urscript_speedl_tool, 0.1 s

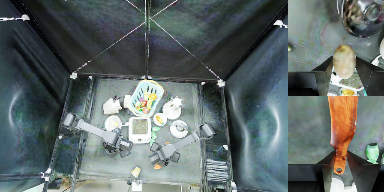R 129 1283 121, 6 99 13, -91 0 42, 20. L -144 1255 170, 17 99 4, -44 3 90, 38. Camera 1331, -1 93 38, 100 1 0

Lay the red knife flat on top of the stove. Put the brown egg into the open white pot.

speedl(in_tool([-0.109, 0.223, -0.014, -0.01, -0.06, -0.15]), a=5) # right
rq_move(233) # right
speedl(in_tool([-0.033, 0.225, -0.102, -0.04, -0.15, -1.03]), a=5) # left
rq_move(178) # left
